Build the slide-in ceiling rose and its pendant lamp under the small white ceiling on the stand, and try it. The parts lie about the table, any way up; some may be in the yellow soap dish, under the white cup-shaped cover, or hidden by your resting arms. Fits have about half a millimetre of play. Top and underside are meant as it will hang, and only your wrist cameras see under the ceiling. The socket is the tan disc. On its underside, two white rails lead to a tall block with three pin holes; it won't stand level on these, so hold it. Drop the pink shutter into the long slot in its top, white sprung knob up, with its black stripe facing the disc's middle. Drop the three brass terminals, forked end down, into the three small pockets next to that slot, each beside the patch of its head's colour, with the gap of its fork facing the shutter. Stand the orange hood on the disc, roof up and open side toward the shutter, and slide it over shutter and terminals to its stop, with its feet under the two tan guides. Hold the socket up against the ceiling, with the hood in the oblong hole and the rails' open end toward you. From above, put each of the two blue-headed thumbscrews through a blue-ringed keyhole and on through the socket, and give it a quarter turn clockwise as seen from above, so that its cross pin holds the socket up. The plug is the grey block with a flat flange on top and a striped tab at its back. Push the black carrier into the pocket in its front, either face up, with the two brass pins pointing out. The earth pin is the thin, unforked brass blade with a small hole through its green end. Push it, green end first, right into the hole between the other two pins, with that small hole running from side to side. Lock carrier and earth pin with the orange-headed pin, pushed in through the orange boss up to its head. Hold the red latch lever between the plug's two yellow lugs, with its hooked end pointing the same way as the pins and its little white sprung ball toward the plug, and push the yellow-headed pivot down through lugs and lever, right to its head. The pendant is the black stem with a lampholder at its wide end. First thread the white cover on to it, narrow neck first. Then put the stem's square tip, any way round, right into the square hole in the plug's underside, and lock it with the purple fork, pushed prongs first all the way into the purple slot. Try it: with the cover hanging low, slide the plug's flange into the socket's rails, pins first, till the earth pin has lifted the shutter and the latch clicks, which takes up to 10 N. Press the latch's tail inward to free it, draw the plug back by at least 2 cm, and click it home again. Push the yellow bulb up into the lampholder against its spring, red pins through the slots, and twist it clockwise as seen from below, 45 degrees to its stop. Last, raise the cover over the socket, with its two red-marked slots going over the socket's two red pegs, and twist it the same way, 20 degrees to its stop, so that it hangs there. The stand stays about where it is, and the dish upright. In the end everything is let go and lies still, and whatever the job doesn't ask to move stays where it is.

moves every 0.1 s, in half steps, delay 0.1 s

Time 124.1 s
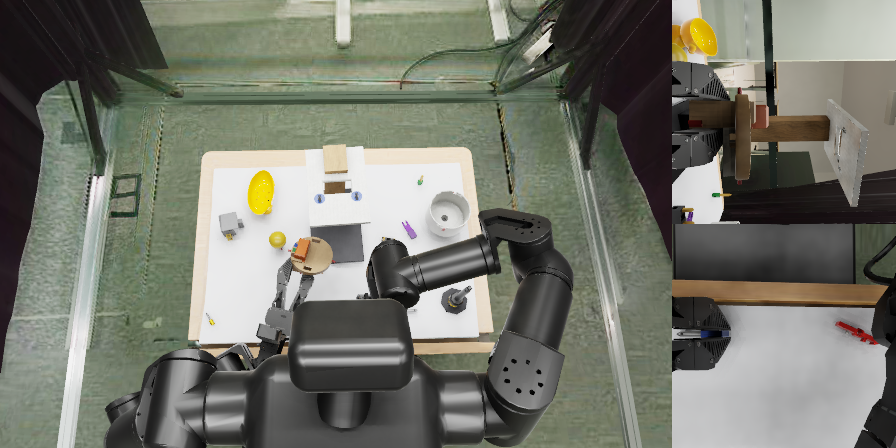C571 R516831296487599497493502600008e591724313 L480801331522493597597501478028e411763232

R500446511497482507494 L496500553
R503460517493470510494 L498498563
R510474518493466510494 L498496563
R510484516493466510494 L498498554
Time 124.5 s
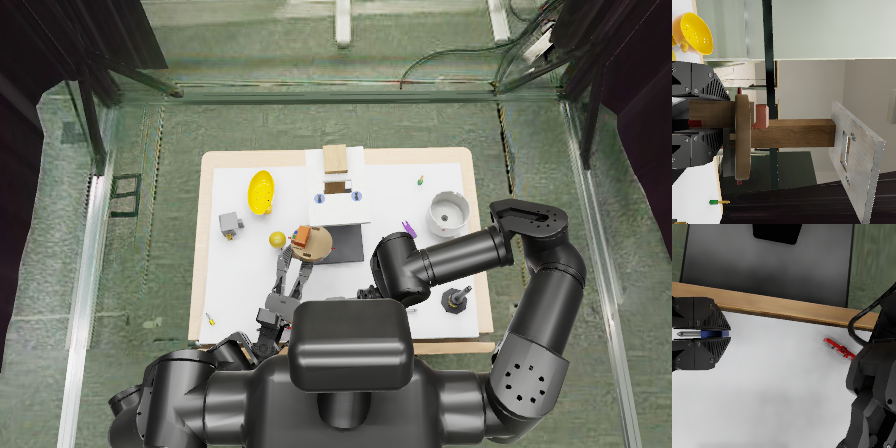C571 R516823297482598490478506597008e594717315 L479801340523493597597501477028e412764236

R511490514496464509494 L501498531
R513494515497464507494 L501498513
R512496512498464505494 L503500503
R512498517500464504494
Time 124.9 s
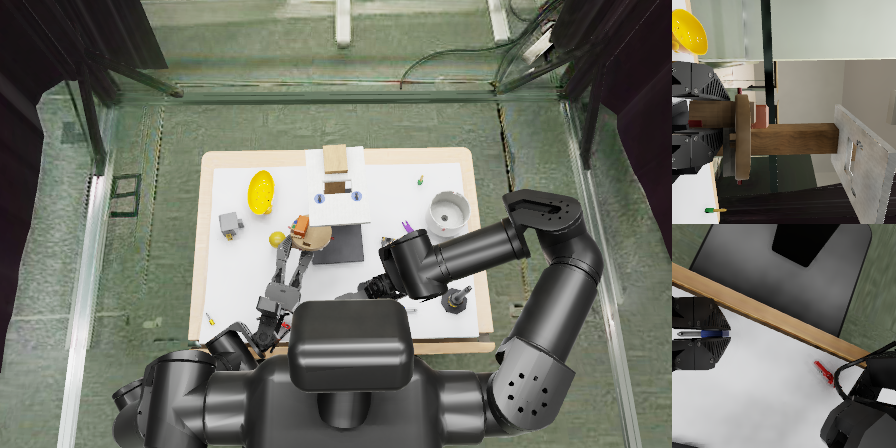C571 R516821298479596480452508587008e597707316 L478801345522493597597502478028e413765239

R510500516500464504494e502480501
R509500515500464504494e499486502
R507502514503464503494
R506502516504464502494
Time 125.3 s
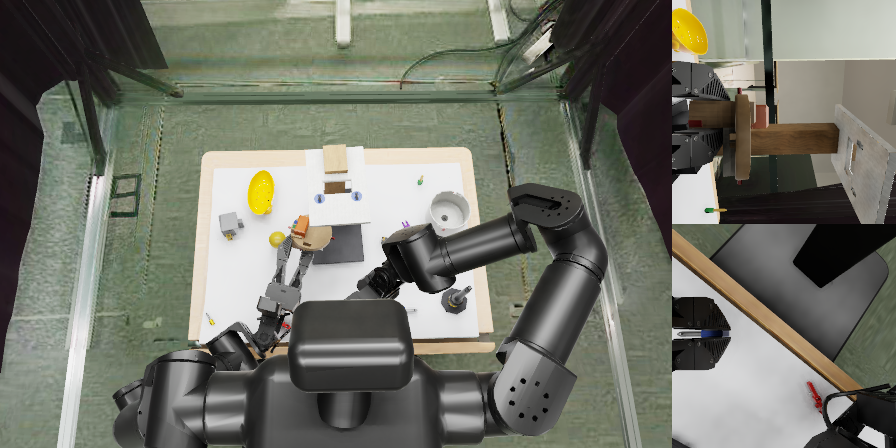C571 R518821300482595474430506571008e597703317 L479801345522493597597501478028e414765239

R502502514504462502494
R503504517505462502494
R503504517507462503494
R501504516508464501494
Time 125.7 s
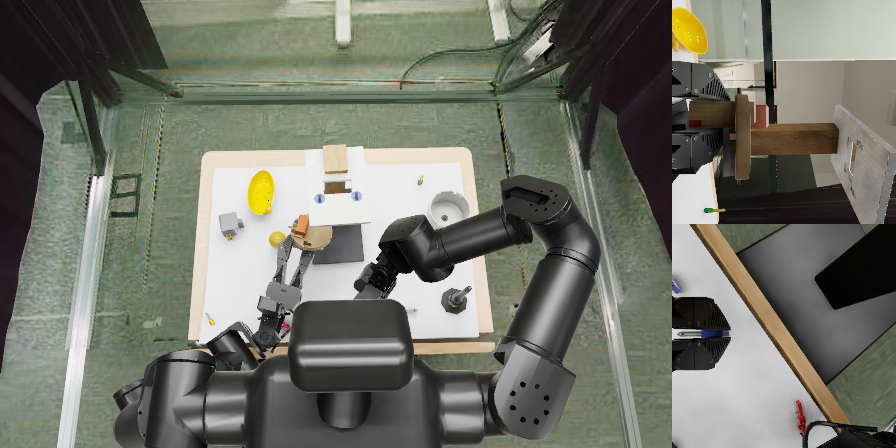C571 R518821302487595472413502549008e592700319 L479801346522493597598501478028e414765239

R500502515509464500494
R498502514509462500494
R497502516512464499494e474496508
R497502516513464499494e474496508
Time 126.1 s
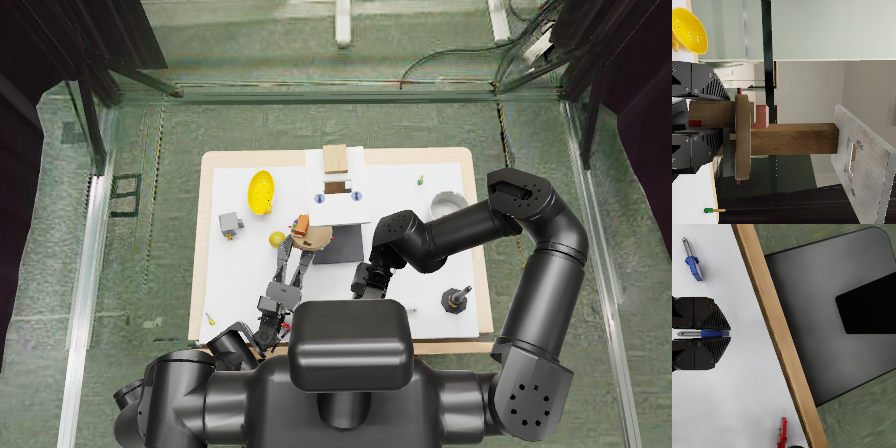C571 R518822304494597476403500524008e586698322 L479801346522493597598501478028e414765239

R491500511513464499494
R492500514514464498494
R493508510509478500494
R497516507504490500494
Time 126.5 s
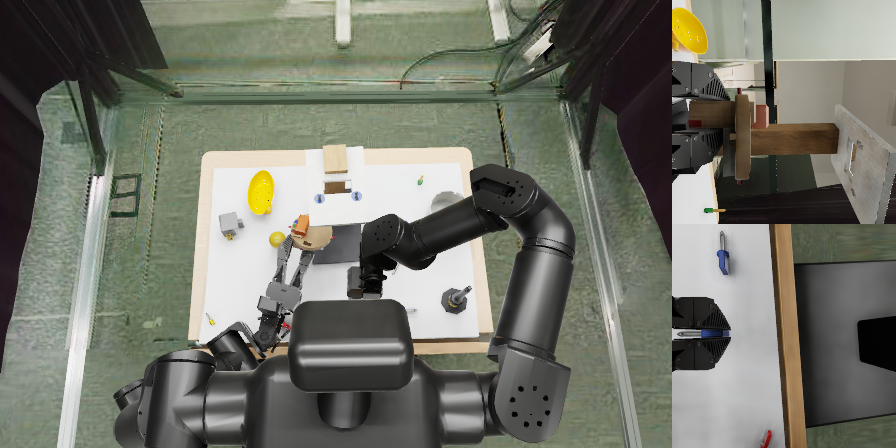C571 R517823306500599484400499500008e580697323 L479801346522493597598501478028e414765239

R500518504
R498516499
R498516499502498501494
R498516499502496501494
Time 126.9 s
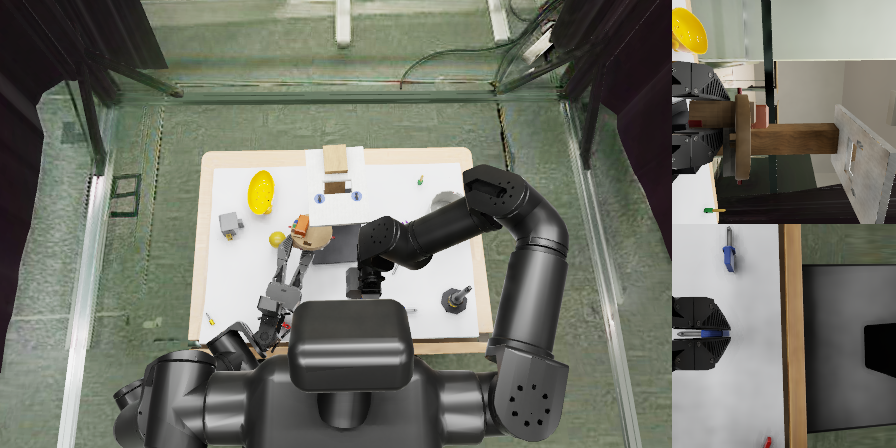C571 R517826307500599485400500496008e578699324 L479801346522493597598501478028e414765239

R499516502e503520499
R499508502e508518497
hold
hold
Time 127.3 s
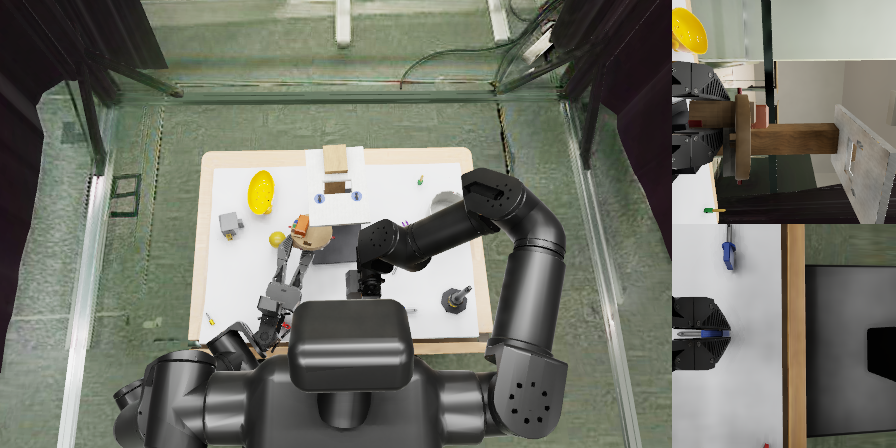C571 R517828307501599486400500495008e578701324 L479801346522493597598501478028e414765239

hold
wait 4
R500506500
R500512500
R500512500
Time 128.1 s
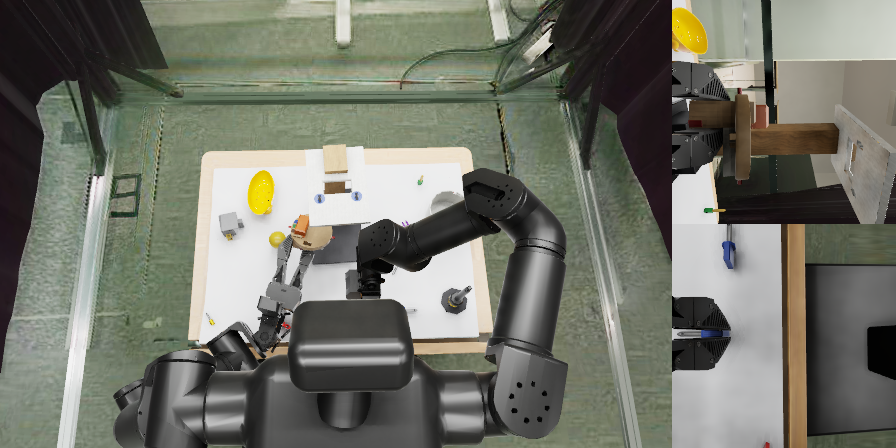C571 R517829307500599486400500495008e578702324 L479801346522493597598501478028e414765239

R498512499
R500514500501498498494
R500512500
R500506500e505512498
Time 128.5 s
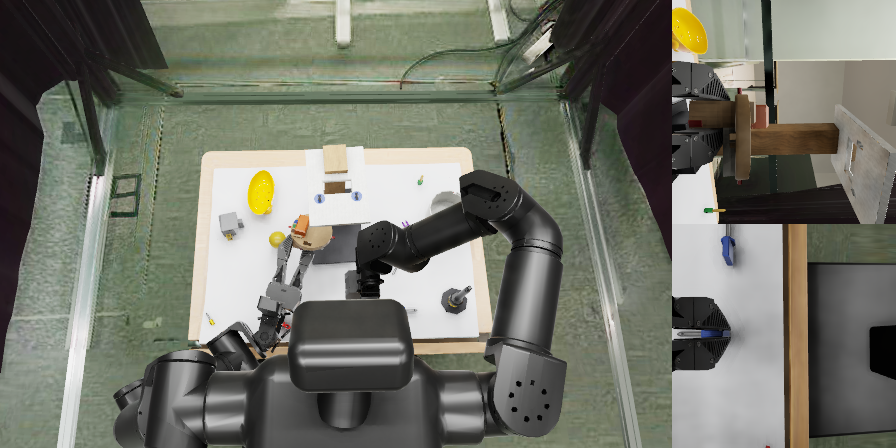C571 R516831307501599486400500495008e578704323 L479801346522493597598501478028e414765239

Re508510497
hold
hold
hold
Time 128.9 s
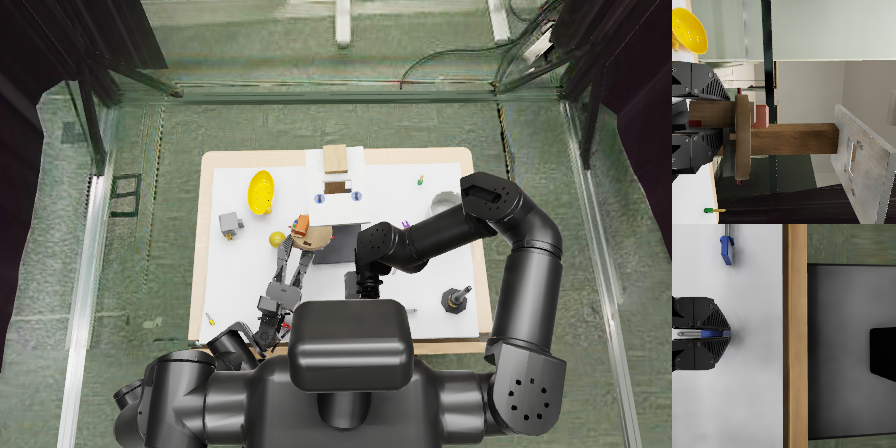C571 R517831307501599486400500494008e578705323 L479801346522493597598501478028e414765239

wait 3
R500500500500500500514
R500500500500500500514
R500500500500500500512
R500500500500500500505
hold
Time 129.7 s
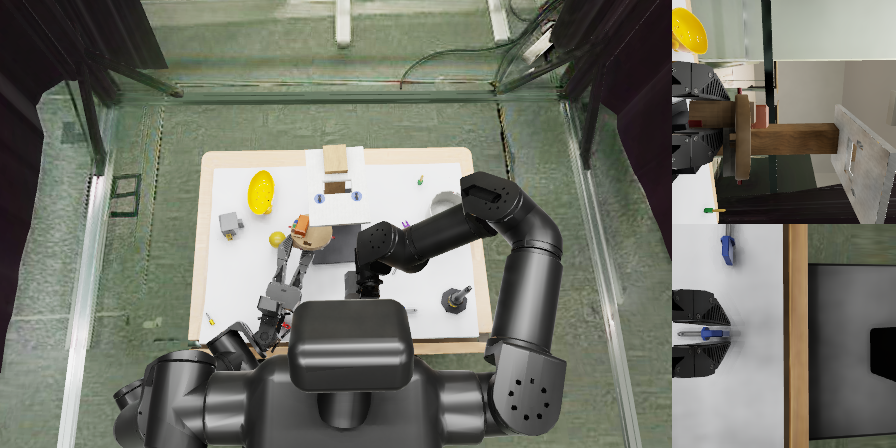C571 R517831307501599486400500494019e578705323 L479801346522493597598501478028e414765239

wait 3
R499476502501502503500
R499450502
R498444499504516511500
R497454497507528519500
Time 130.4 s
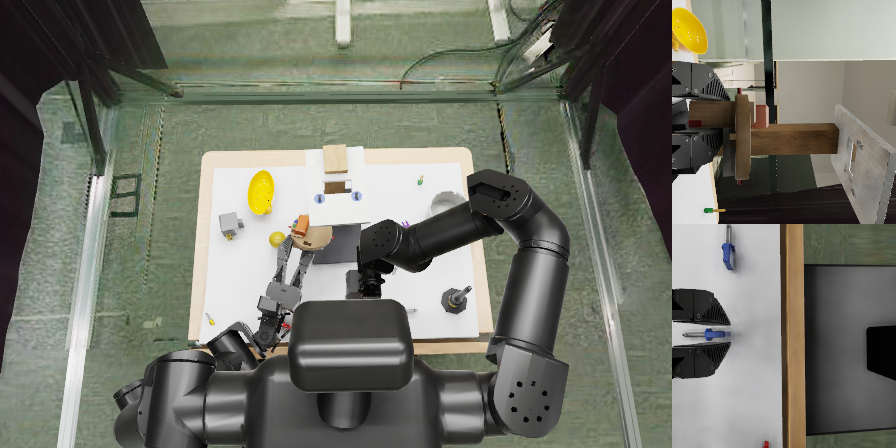C571 R516826307499599487400498497020e582702323 L479801346522493597598501478028e414765239

R501470487506532520500
R499480487504532520500
R497488483503532521500 L498476499501512503490
R498494481502532521500 L499454497500522504490
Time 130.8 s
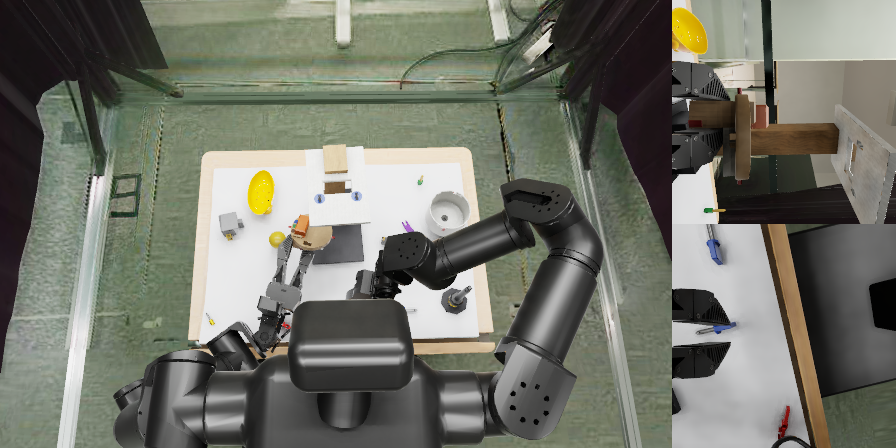C571 R515820307482598494403483519020e596701318 L479800346524493597597501476028e412764239

R499498478501532518500 L497440497498530510490
R498500481502532519500 L503438497494534513490
R497504479501532518500e545544459 L508442501494534508490
R497506479501534518500 L514450504494536504490
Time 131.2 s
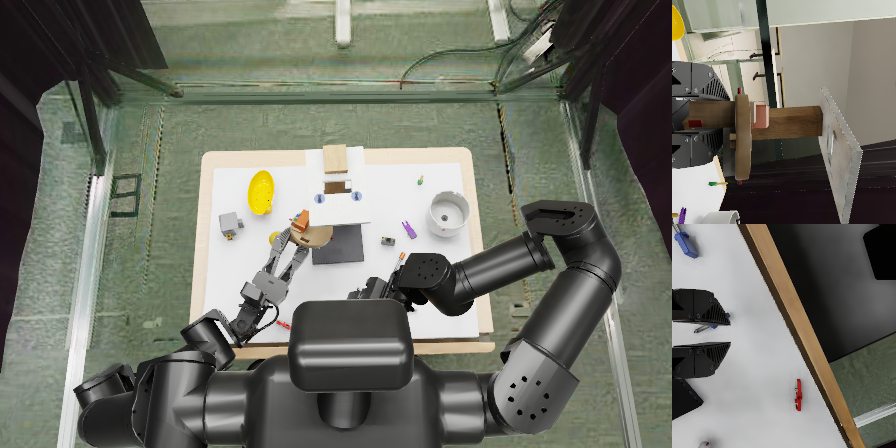C571 R514819305468595503414469540020e606707311 L479791346544499590590506457028e398754241

R492506483500534520500 L518462508496536500490
R493508481500532520500 L518470513497536497490
R494512484501534518500 L520478514499536493490
R493512481499534517500 L519484517501534492490
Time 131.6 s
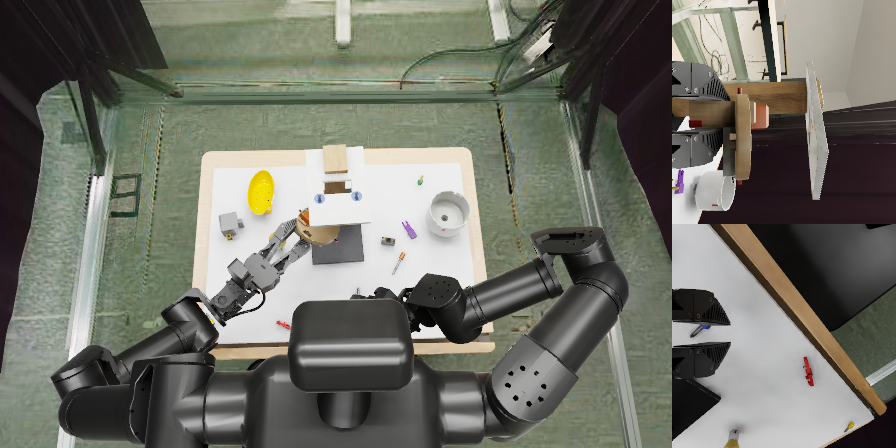C571 R513820304457589515431457558020e612716303 L484783347566501575575502434028e392748247

R493512481498534519500 L520488518502532490490
R494512484500534520500 L524488520503532488490
R497514483500532520500 L523492522504532486490
R497516483498532519500 L525494522505530485490
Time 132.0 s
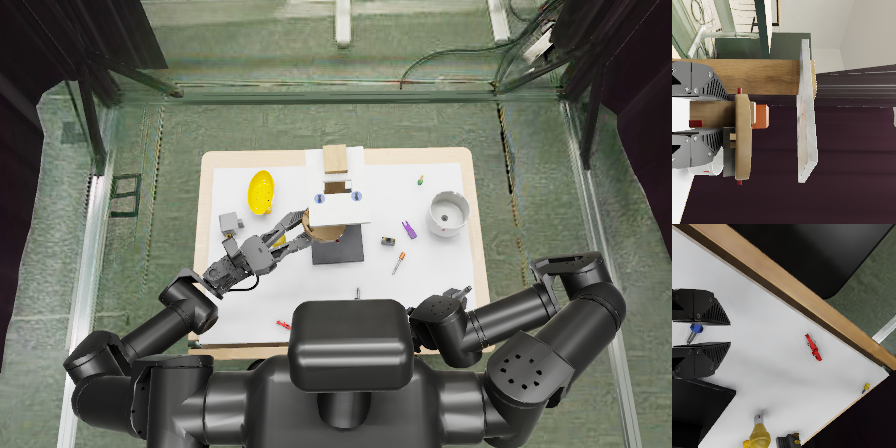C571 R511822302449582527454447571020e615726295 L490781350583494556556497417028e396752255

R499518488499534517500 L525496522507530485490
R498516490500534520500 L525498522507530485490
R497514488500532520500 L522500525507530484490
R501514487500532520500 L523500526507528484490
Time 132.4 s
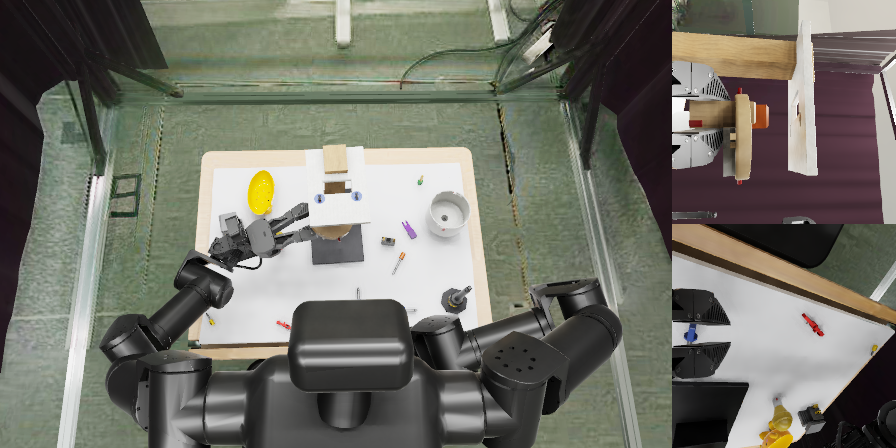C571 R510824301446573541480441579020e616735285 L496780352592481534534496406028e410758266

R499512488500532520500 L522496530507526484490
R499514488499532522500 L523494528508528482490
R497510488499532522500 L517474525506518487490
R500510489499530522500 L511458525503508493490
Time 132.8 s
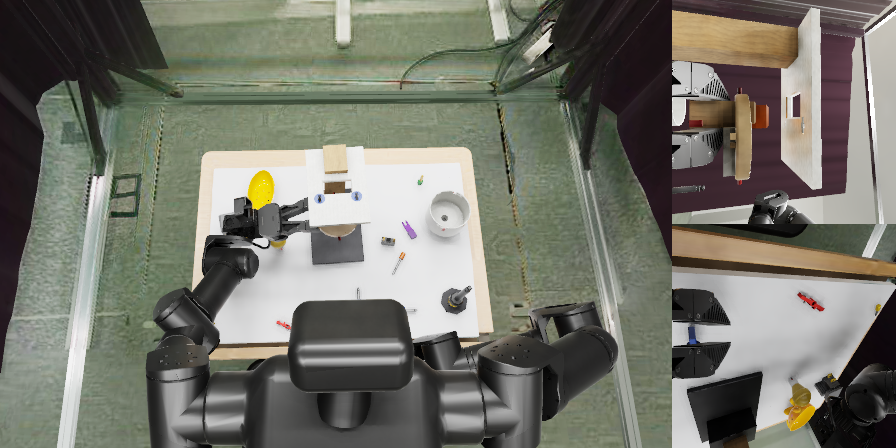C571 R510825301446564555508439579020e616742276 L502778355594468512512499401028e430761281

R499508488501530522500 L497470512503504497490
R501508492499532522500 L496490505
R500506489498530523500
R501504492501530522500
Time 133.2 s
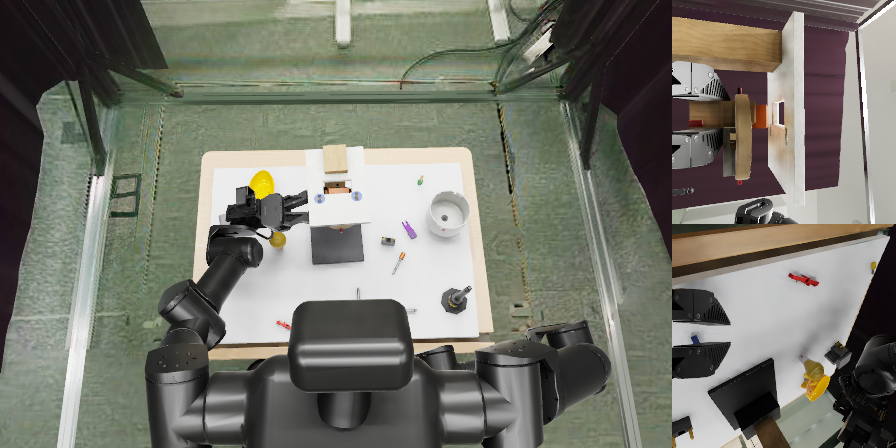C571 R510826300450555567535442574020e614747268 L502774358594466509510500400028e433760284

R504506491499530522500e485526451
R502502490498530523500e482526452
R506500492498530523500
R504500491498530523500
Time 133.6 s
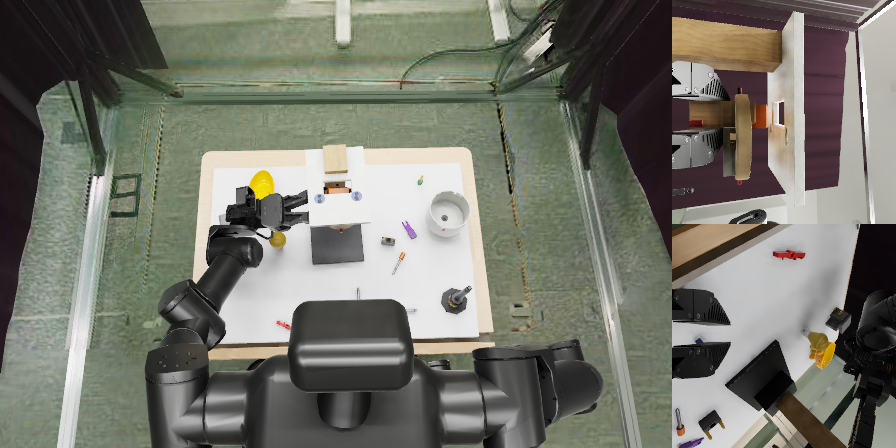C571 R511826299457547577559450563020e611752260 L502774358594466509510500400028e433760284

R505498494498530523500
R503498493497530525500
R505496494497530525500
R505496494497530525500
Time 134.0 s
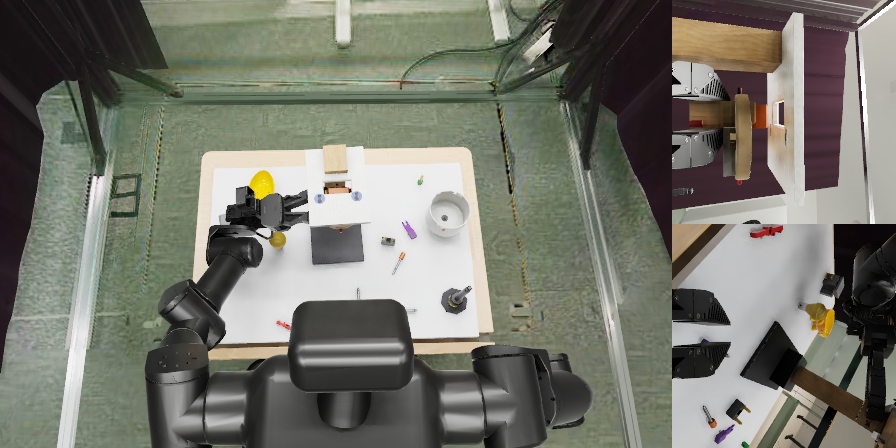C571 R513825299467540585579463548020e606756253 L502774358594466509510500400028e433760284

R507494494497528525500
R507492494498528523500
R509490495498530523500e474512446 Le493494506
R507490494495530526500e472510441 Le492494507
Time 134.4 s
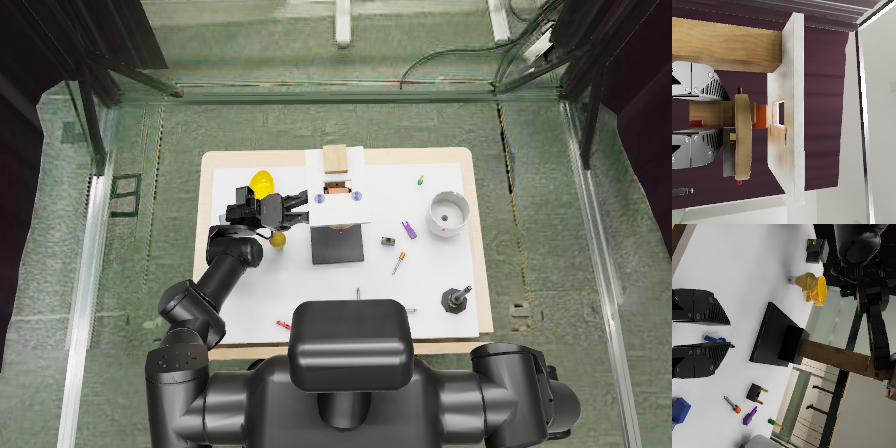C571 R515822298479536591593479530020e601760247 L502773358593465509510500401028e433759284

R512492492493530525500 L503504497
R512492497496530524500
R505502504497518516500
R499512508499508508500e483502466
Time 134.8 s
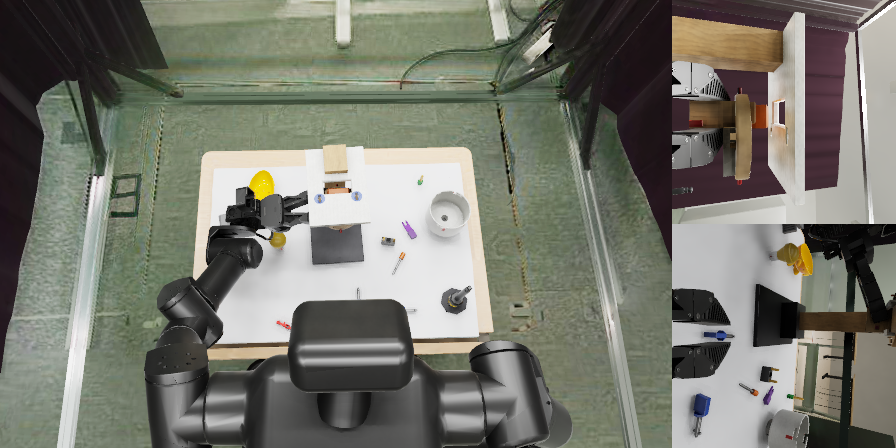C571 R517821298491536593599496512020e596761239 L502774357593466509510500400028e432759285

R500512511e485500465
R504514506498506504500
R502512510498506504500
R498510510
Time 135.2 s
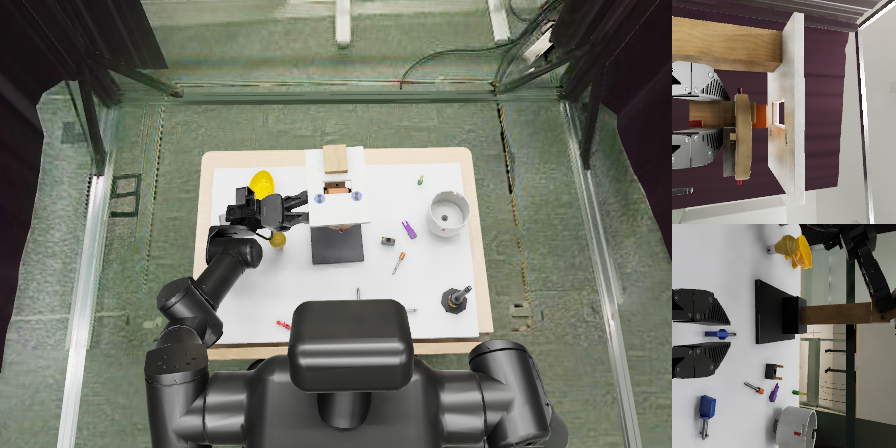C571 R517823300493536593600499508020e593762234 L502774358593466509510500400028e432759285

R497506507
R498504505e493500486
R498500505e493500486
hold
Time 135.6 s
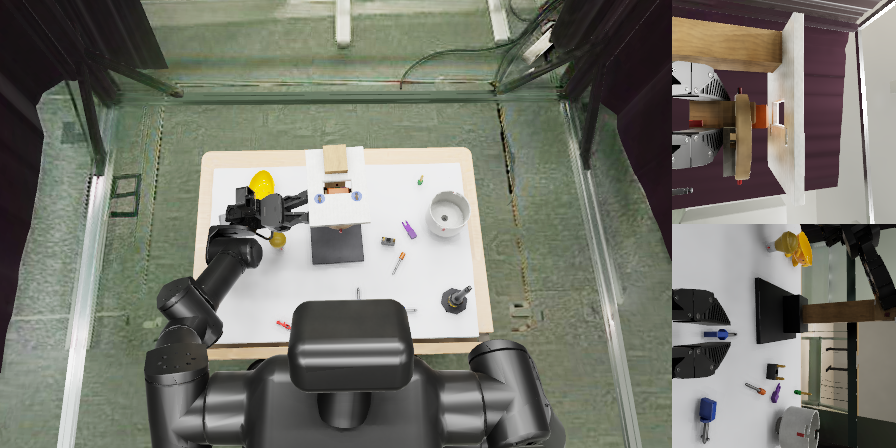C571 R517824301493537593600500507020e592762234 L502774358593466509510500400028e432759285

hold
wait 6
R499508508
R498518514499502502500
R500522520
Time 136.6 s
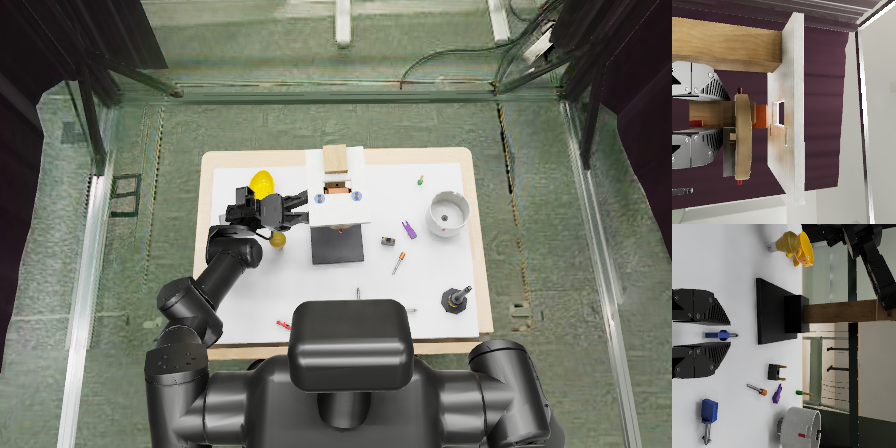C571 R517825301493537593600501507020e591762233 L502774358593466509510500400028e432759285

R502518521
R501512516
R501512513
R501512513
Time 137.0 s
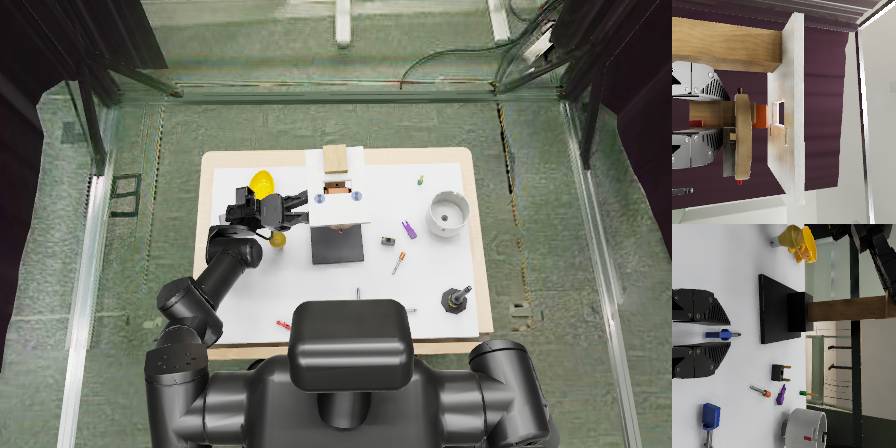C571 R517829304494537593600501506020e589763234 L502774358593466509510500400028e432759285

R501510512
R502508510e493502497
R501510512
R503510508
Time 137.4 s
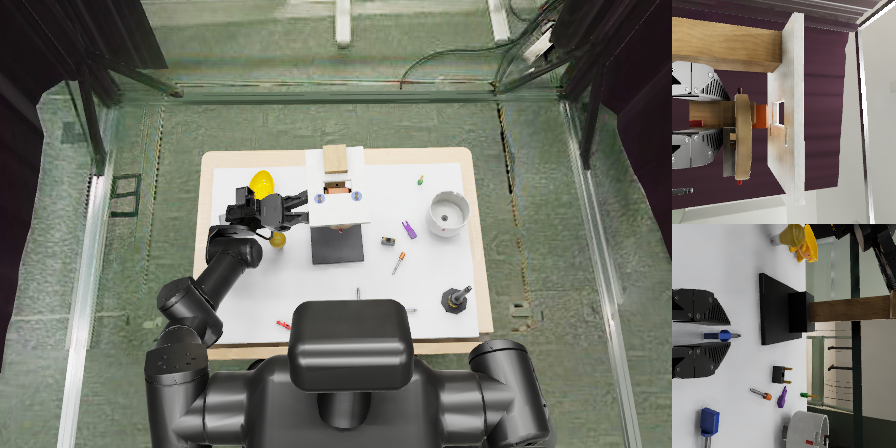C571 R516830306494537593600501507020e588764234 L502774358593466509510500400028e432759285

R503506503
hold
hold
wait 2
R501502503500500500481
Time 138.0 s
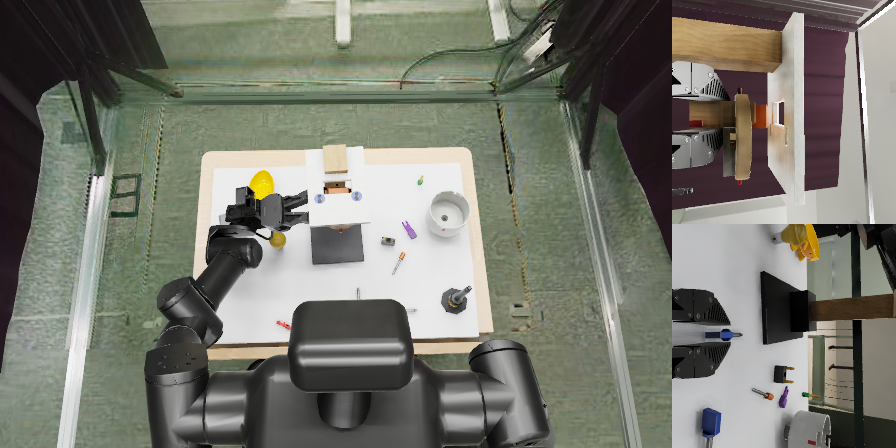C571 R517831307494537593600501506020e587764234 L502774358594466509510500400028e432759285

R501500503500500500481
R500500500500500500487
R500500500500500500494
R500500500500500500494
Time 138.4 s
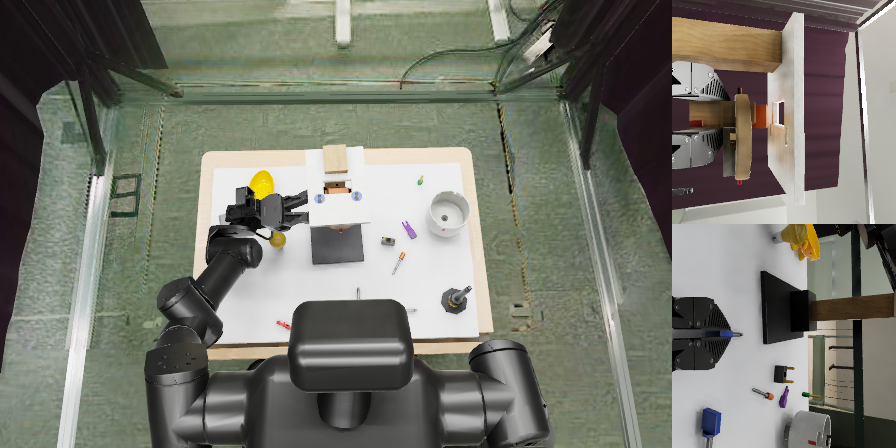C571 R517832307494537593600501506008e587764234 L502774358594466509510500400028e432759285

R500500500500500500494
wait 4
R500500500500500500534
R500500500500500500534
R500500500500500500528
R500500500500500500512
hold
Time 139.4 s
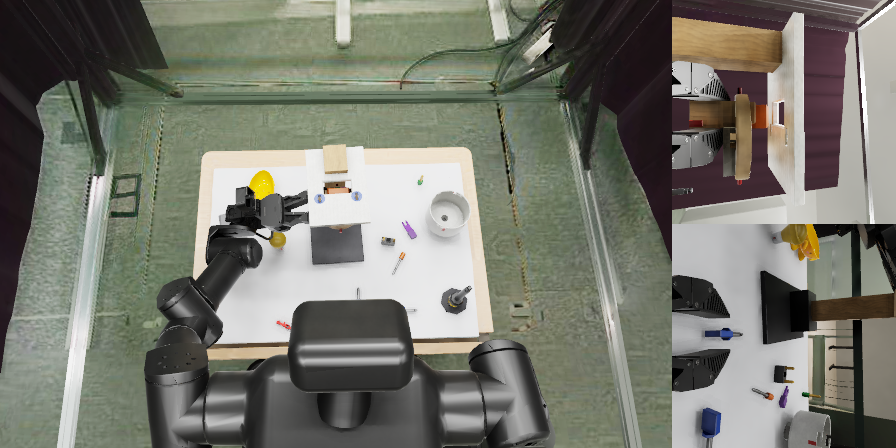C571 R517832307494537593600501506038e587764234 L502774358594466509510500400028e432759285

hold
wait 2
R506498501
R513494501
R520494500
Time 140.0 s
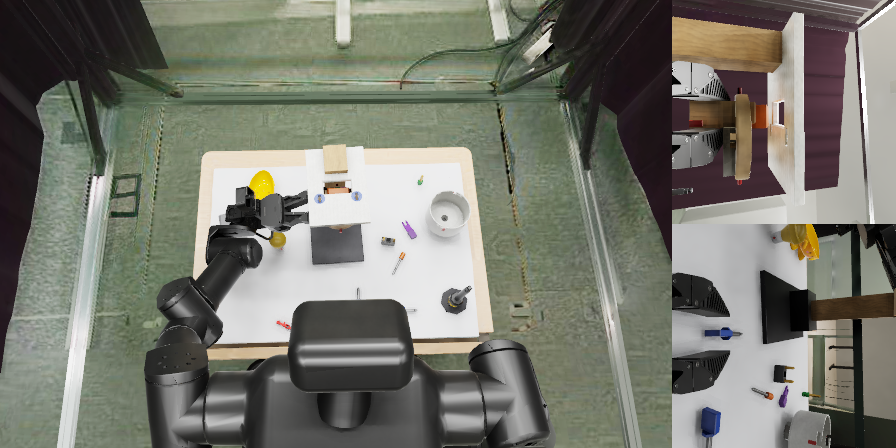C571 R517831307494537593600501506040e588764234 L502774358594466509510500400028e432759285

R524498500
R522500499
R518500499
R516500499
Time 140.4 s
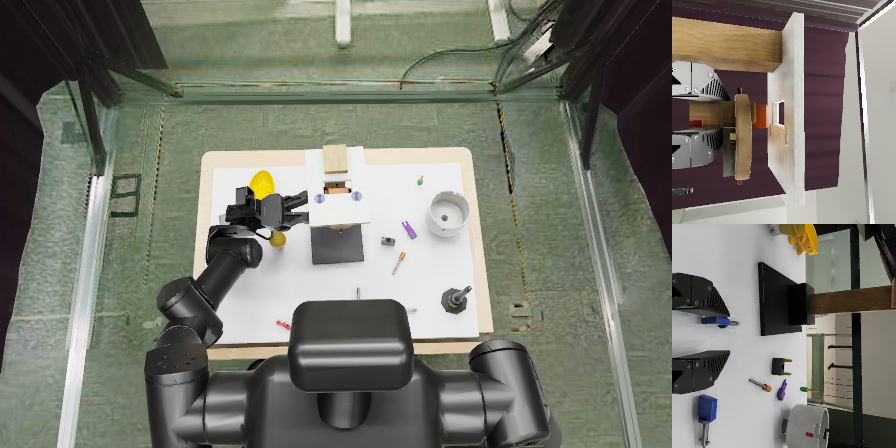C571 R521831308494537593600501506040e591763235 L502774358594466509510500400028e432759285

R516500499
R505480494
R494460489
R493470490
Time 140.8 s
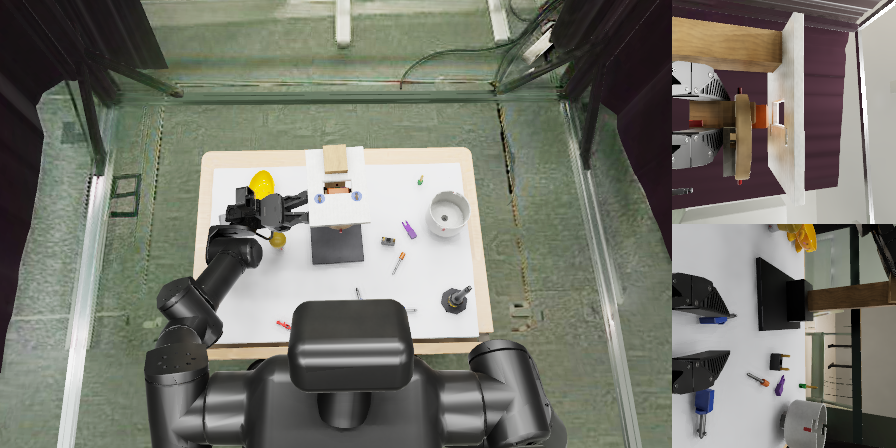C571 R523828307494537593600501506040e593762235 L502774358594466509510500400028e432759285

R497492492
R502502496
R500502496
R500502496
R500502496
R502502496
R502502496
R500500496
R500500496
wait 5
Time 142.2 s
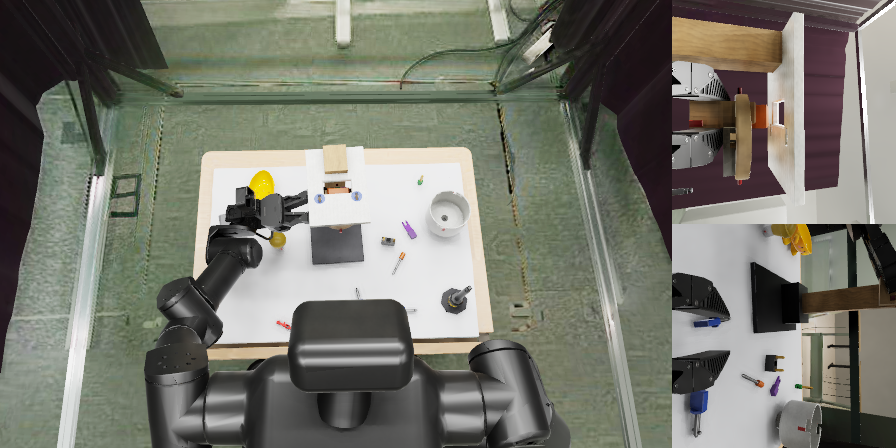C571 R522826306494537593600501506040e595761234 L502774358594466509510500400028e432759285

hold
R500498491503488499484
R498494481503478499484
R500486471500472500487
R498476466498472504495
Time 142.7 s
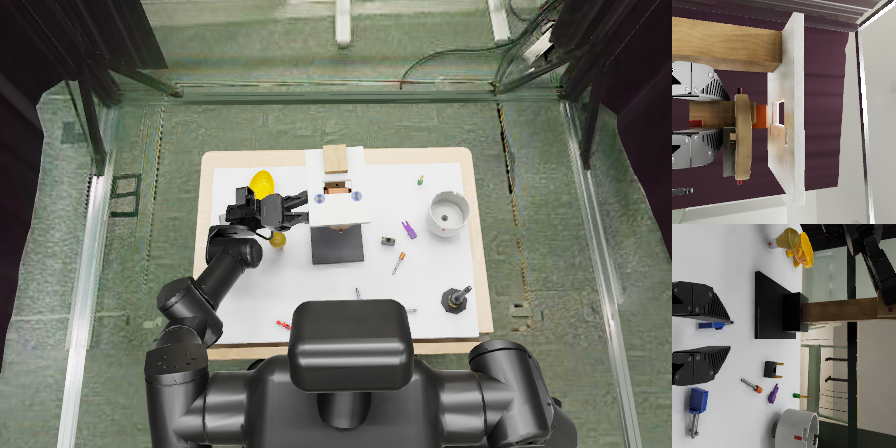C571 R522825304485536592599501516028e599759235 L502774358594466509510500400028e432759285

R498488479499482502500
R495504498500492500500
R490510507
R491510509501498498500
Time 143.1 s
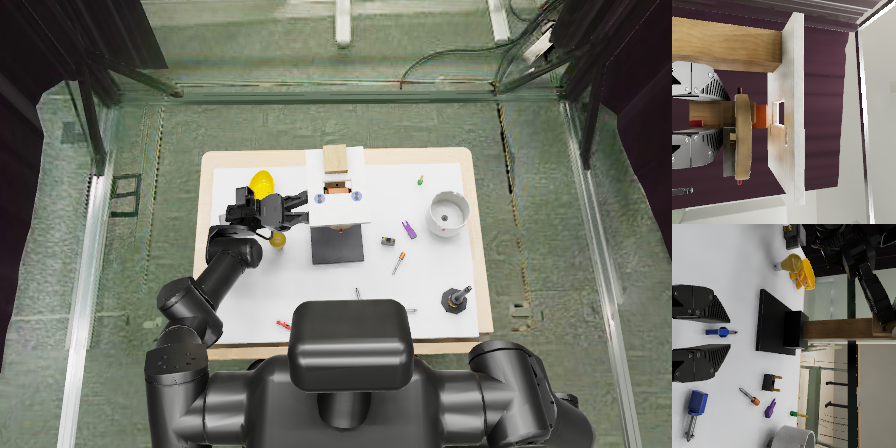C571 R521823300474537589596501527025e605756236 L502774358594466509510500400028e432759285

R495504506
R498502505
R498500504
R498500504
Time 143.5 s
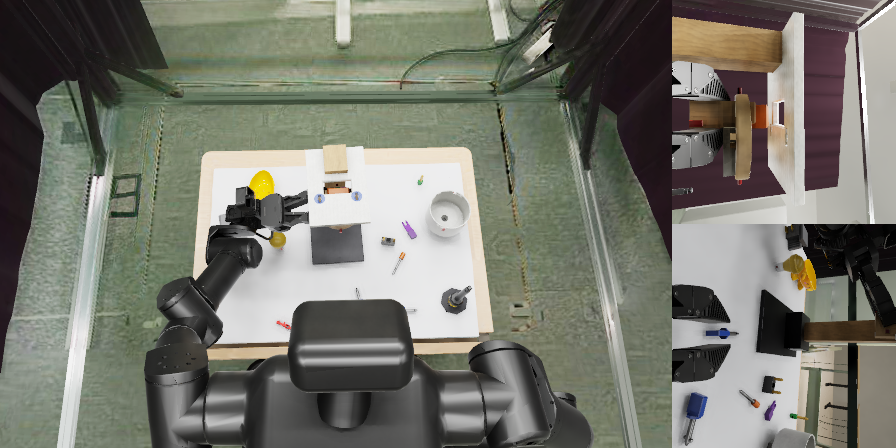C571 R521824301474537589596500528025e605756236 L502774358594466509510500400028e432759285

R498500504
R498500504
R498500504
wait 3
R497508507
R495516515
R495520520
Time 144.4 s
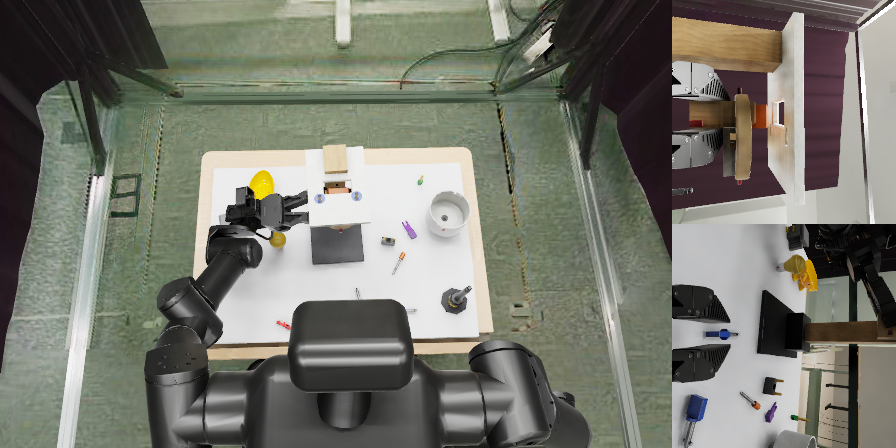C571 R520826302474537589596500528025e604757237 L502774358594466509510500400028e432759285

R496516518
R497512512
R498510510
R500510511
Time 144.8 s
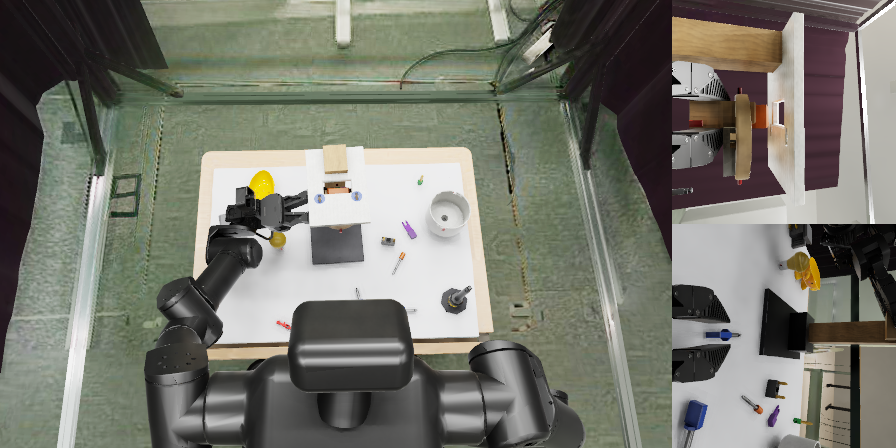C571 R519829304474537589596500528025e601759238 L502774358594466509510500400028e432759285

R500506511
R500508511
R498510510
R499508508
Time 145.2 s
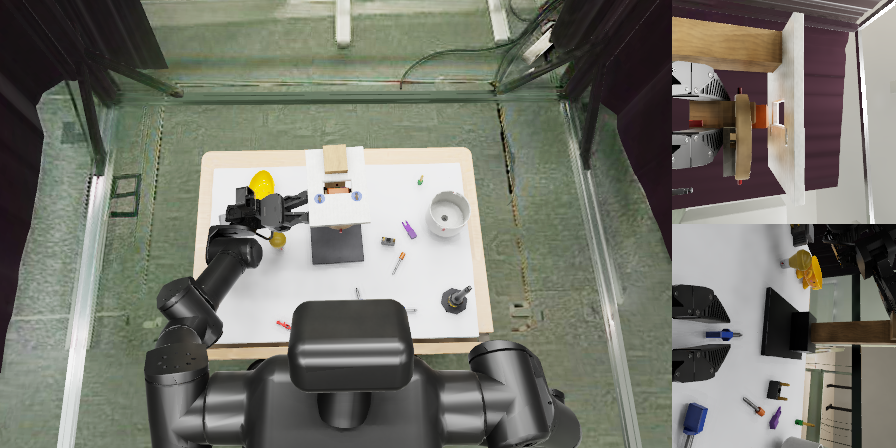C571 R519831306474537589596500528025e600759238 L502774358594466509510500400028e432759285

R499502506
hold
hold
hold
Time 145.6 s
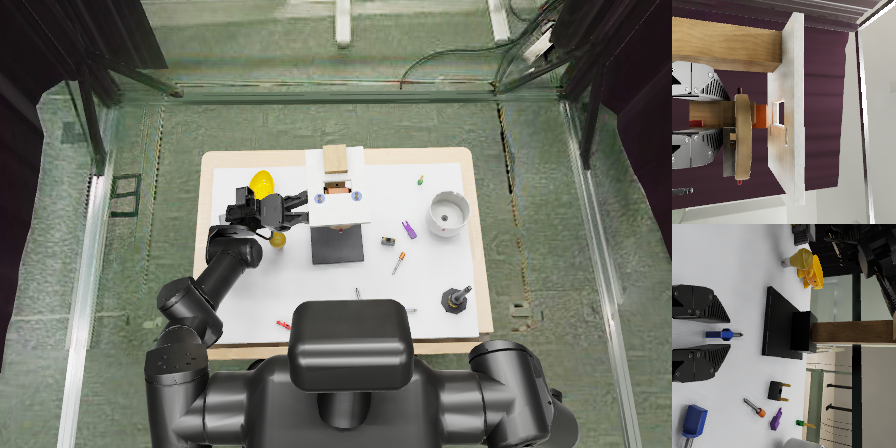C571 R518832307474537589596500528025e599760239 L502774358594466509510500400028e432759285

hold
R500500500500502500476
R500500500500502500476
R500500500500500500484
R503500499500500500494
